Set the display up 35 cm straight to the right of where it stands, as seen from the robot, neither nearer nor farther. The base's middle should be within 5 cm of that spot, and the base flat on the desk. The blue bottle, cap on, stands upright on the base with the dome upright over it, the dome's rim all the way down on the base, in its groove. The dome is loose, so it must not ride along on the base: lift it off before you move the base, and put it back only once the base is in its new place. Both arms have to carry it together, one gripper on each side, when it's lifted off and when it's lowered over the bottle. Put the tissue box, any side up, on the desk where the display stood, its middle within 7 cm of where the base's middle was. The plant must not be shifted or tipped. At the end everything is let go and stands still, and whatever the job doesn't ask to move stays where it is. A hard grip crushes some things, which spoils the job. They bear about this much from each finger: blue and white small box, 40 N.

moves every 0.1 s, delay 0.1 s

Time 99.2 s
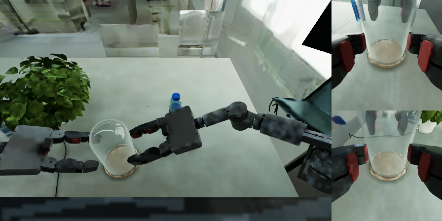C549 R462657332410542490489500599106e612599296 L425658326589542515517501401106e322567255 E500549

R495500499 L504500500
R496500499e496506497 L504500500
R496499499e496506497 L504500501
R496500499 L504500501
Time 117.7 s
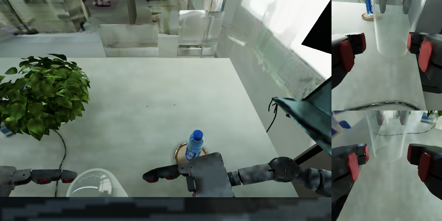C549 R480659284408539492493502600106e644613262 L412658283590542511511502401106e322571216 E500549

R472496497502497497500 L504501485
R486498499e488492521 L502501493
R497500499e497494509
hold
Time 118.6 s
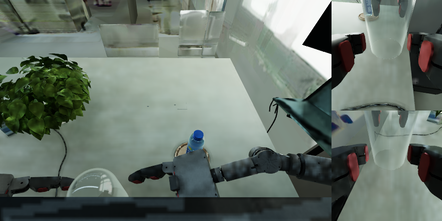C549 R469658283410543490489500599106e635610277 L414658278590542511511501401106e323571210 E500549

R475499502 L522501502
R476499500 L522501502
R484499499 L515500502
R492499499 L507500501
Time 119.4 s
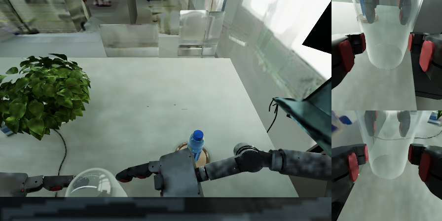C549 R458658283410543490489500599106e626610283 L424659279590543511512501401106e323571210 E500549

R496500499 L505499500
R495499500 L505499500
R497496500 L503497500
R498493499 L502494500
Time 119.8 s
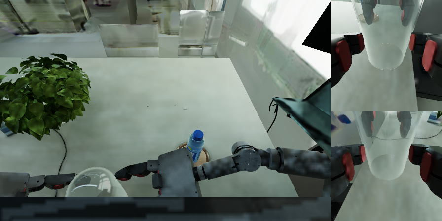C549 R457658284410543491489499599106e624610284 L425659280589543512513501401106e323571210 E500549

R499492500 L502491500
R498491499 L502490499
R498489500 L502488499
R498488499 L502488499
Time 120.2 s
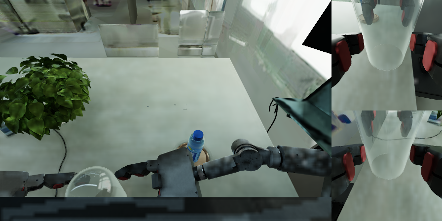C549 R457657284411544490489500599106e624608286 L425657280589544511512501401106e324570209 E500549

R498489499 L503489499
R498490499 L503490499
R498491499 L502490499
R498492500 L502491499
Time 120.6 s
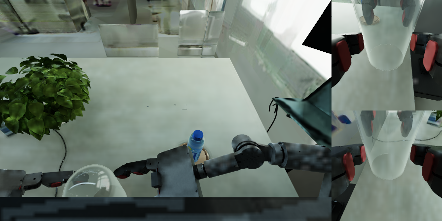C549 R456653284411544490489500599106e624606288 L426653280589544512513501401106e324569207 E500549

R498494500 L502494499
R499497499 L502496499
R499497499 L502497498
R499497500 L502498499
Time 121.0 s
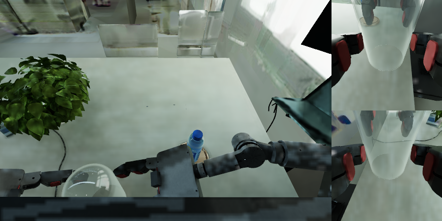C549 R456652284411544490489500599106e624605288 L426652280589544512513501401106e324569206 E500549

R498497500 L502497499
R498498500 L502497499
R499498500 L501497499
R499497499 L501497499
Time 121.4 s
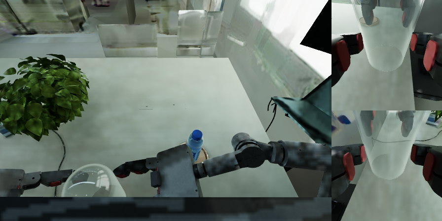C549 R456652284411544490489500599106e624605288 L426652280589544512513501401106e324569206 E500549

R499497499 L502498499
R499498500 L502498499
R498498500 L502498499
R498497500 L501498499
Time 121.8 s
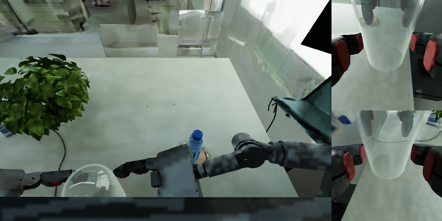C549 R456652284411544490489500599106e624605288 L426652280589544512513501401106e324569206 E500549

R499497500 L501497500
R499497500 L502497499
R499498500 L502498499
R499498499 L501498499
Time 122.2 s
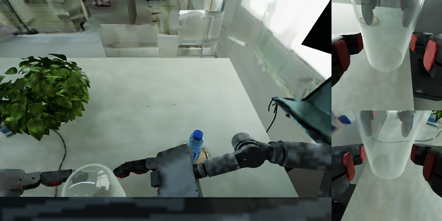C549 R456652284411544490489500599106e624605288 L426652280589544512513500401106e324569206 E500549

R499497499 L501497499
R499497500 L502497500
R499498500 L501498500
R499498500 L501498499
R498497500 L502498499
R499498500 L501498499
R499498500 L501498500
R499497499 L502497500
R504492503499501501500 L507492503
R510486506 L512486506
R518479510500502500500 L520479511500502499500
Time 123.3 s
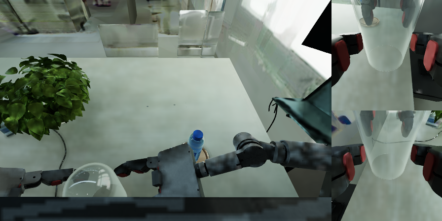C549 R458651285410544491490500599106e626604288 L427650281589544512513500401106e324569207 E500549

R523474513 L525474515
R529468517500502501500 L531468519500503500500
R533464519499503501500e530489489 L535464521500503500500
R535462520500504500500 L537462521500503499500
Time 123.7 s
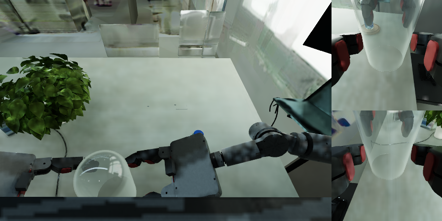C549 R469639290410543493493501600106e635599286 L438639287590543509510500400106e322568215 E500549

R536463520500503500500 L537462522500504500500
R536463521500503500500e525490486 L538462522500504500500
R535462520501503500500e522493485 L538462522501503500500
R535462519500503501500 L537462521501503499500
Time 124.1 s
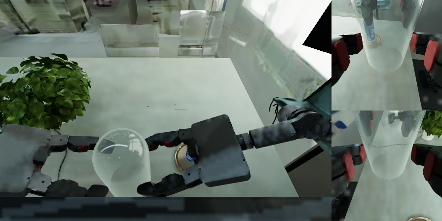C549 R484624299410544498498500600106e646593281 L454624297590543505505500400106e320565233 E500549

R535463519500503501500 L537462521500504499500
R535462520500503500500 L537462522500504500500
R535462520500503500500 L537462522500503500500
R536462520500503501500e510495491 L538463522500503500500
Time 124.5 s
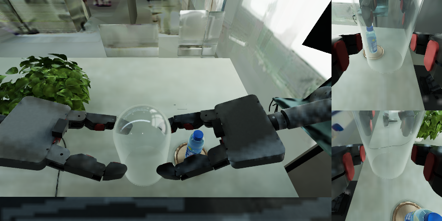C549 R499609307410544502502501600106e654588276 L469608307590543501501500400106e322558255 E500549

R536463519500503501500e507498493 L538463521500504500500
R537470520500503500500 L539470522500504500500e527479547
R539476522501503500500 L541476524501503499500e530483545
R540486522 L543487522500503499500
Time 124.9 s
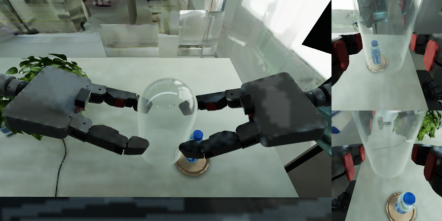C549 R514596316410544506507501600106e658585273 L485594317590543497496500400106e332547275 E500549

R541493522500502500500e505504490 L543494524
R541496523500502500500e503506492 L542497524500503500500
R541498522500502501500 L542499523500503500500
R538504521500502501500 L541505521500503500500
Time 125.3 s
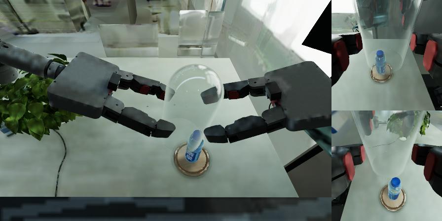C549 R532594325410544509510501599106e661585269 L502592328590542494493501400106e347543291 E500549

R537510520 L539511520
R522525512 L524526510
R508538503500501500500 L510540502
R502544501 L503546500
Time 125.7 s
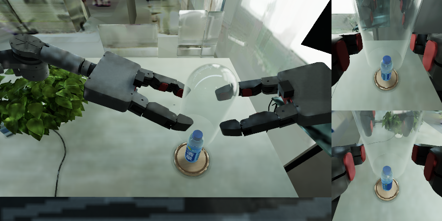C549 R544601332411543511512500599106e662587265 L514600335590542492491501400106e359546301 E500549

R500544500 L501545500e505522505
R499545500 L501544500e505522505
R499545499 L501544500
R499544499 L501545500
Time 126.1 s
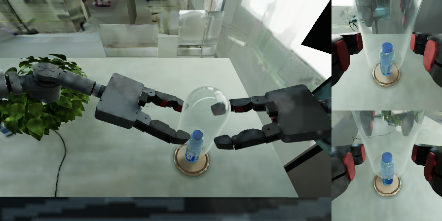C549 R544621332411544511513501599106e662594258 L515619335590543492491501400106e361556302 E500549

R499544499 L500545499
R499539499 L500540499
R499534499 L501534499
R499528500 L501527499
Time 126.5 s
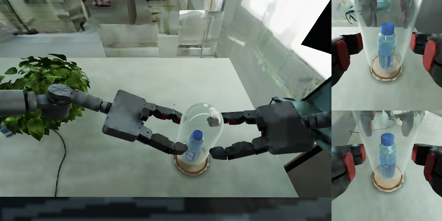C549 R544638331411544511513501599106e660600254 L514637334590543492491501400106e362568303 E500549

R499523500 L501523499
R499519499 L501519499
R499517499 L500517499e507508502
R500509500 L500509500e505502502
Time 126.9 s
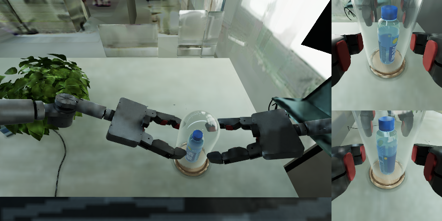C549 R544648331411544511513501599106e658603253 L514647335590543492491501400106e364574303 E500549

L501502500
hold
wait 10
R499501497 L500502497500501499500
R499503495500500498500 L501505495500501498500
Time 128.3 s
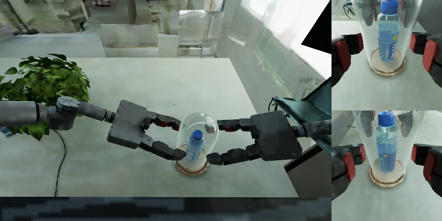C549 R544650332411544511513501599106e658604253 L514649335590543492491501400106e365575303 E500549

R499504495 L501505494499500497500
R500504495500499498500 L501506494
R500501497 L501503496
L501499499
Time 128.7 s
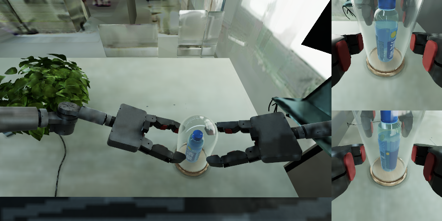C549 R545651330412546511513501599106e659603252 L514652333591541492491500400106e364578302 E500549

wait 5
R498501499 L499500499
R497502499 L498502499
R498502499 L499502499
R499503499 L500503499
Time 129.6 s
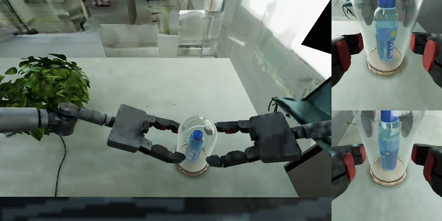C549 R544652330412546511512501599106e658603252 L514653333591541492491501400106e364579301 E500549

R499503499 L501503499
R499503500 L501503499
R499503500 L500503499
R499503499 L500502499
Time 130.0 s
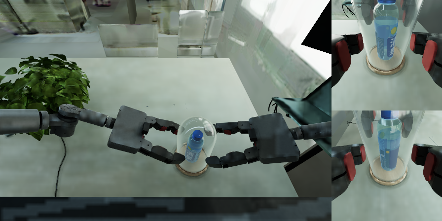C549 R544653330412546511512501599106e658604252 L514655333591541492491501400106e365580301 E500549

R499503499 L501502499
R500503500 L501503499
hold
hold
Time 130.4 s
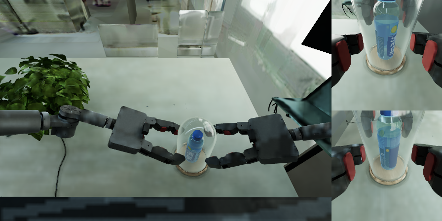C549 R544655330412546511513501599106e658604252 L514656333591541492491500400106e365581301 E500549

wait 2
R506500499 L493499500
R512500498 L487499501
R524499497 L476499502
R533499495 L466500505
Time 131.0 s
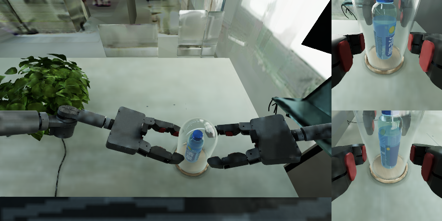C549 R547654329412545510512500599106e659604251 L511655332591540491490500401106e363581300 E500549

R539502487 L460498502
R540505478 L456496502500499500500
R539508466500501500500 L451490497500496502500
R537509457500503500500 L447485492500493504500
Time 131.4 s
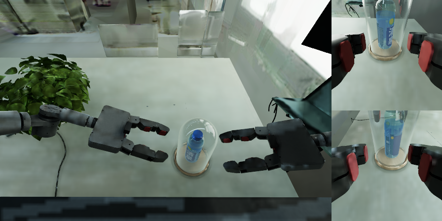C549 R563655322412545511512500599106e663599242 L494654333591540492491500400106e352578294 E500549

R536506453500507502500 L444483493500491505500
R535503453500511503500 L443483495500491505500
R535501451500515504500e506453423 L444483494500492504500e463473453
R535500450501517505500e495455423 L444483493500492504500e468476450
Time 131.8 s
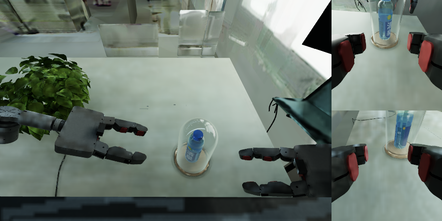C549 R577657303412542522523499597106e667589216 L471647329589546502502499400106e333568277 E500549

R534500451500517505500 L444481493500492505500
R532500452499517504500 L445481492501492505500
R524499464500513503500 L444483493500492504500
R517499474500509503500 L444485493500492504500
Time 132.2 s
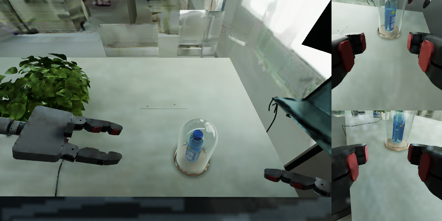C549 R591657284417536542545500589106e661576189 L448639325585551512514499401106e322562254 E500549

R508499488501504502500 L444486493500492504500
R502499496 L443488493499492505500
L443489493499491504500
L442490494499491504500
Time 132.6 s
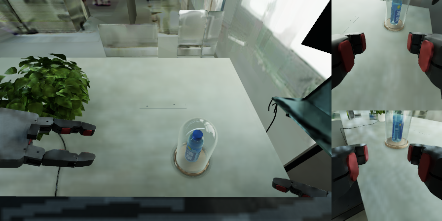C549 R593657279418534547550501587106e657575182 L425633322580556521525499403106e319565233 E500549

L442491494499492504500
L442491495499492504500
L442493496498491504500
L443494496498491504500
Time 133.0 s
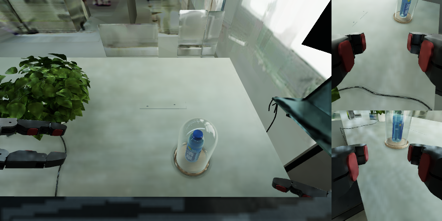C549 R593657279418534547550501587106e657575182 L400630320574561529537500407106e321569219 E500549

L443495497498491503500e505511489
L443496497498491503500e504511493
L443496498499491504500
L442496498499491504500
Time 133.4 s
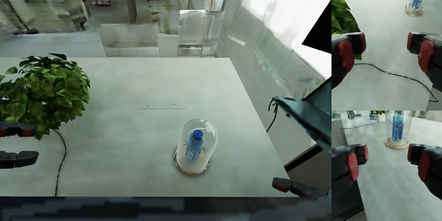C549 R593656279418534547550501587106e657575182 L376628319566566537549500413106e323572215 E500549

L444496497498491503500
L447496497498492503500
L460497498499494502500
L471498499499496502500
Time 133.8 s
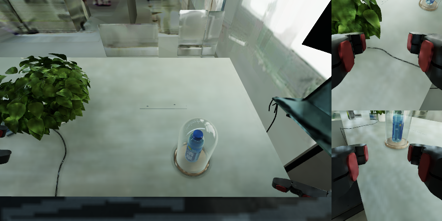C549 R593656279418534547550501587106e657575182 L353626318558569544560500420106e323572215 E500549

L486499499
L496500500
hold
hold
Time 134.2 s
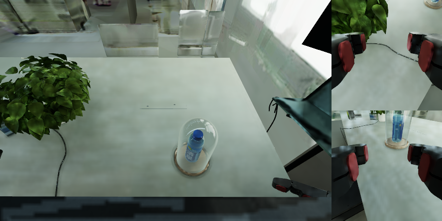C549 R593656279418534547550501587106e657575182 L347626318555570545562501422106e322572216 E500549

B500505500
B500510500
B500515500
B500518500
B500520500
B500520500
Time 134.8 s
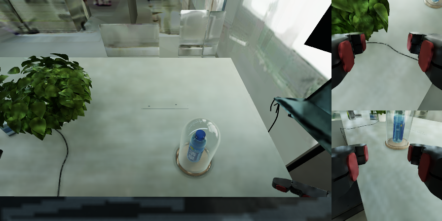C549 R593656279418534547550501587106e657575182 L347626318555570545562501422106e323572216 E500549

B500521500
B500521500
B500521500
B500521500
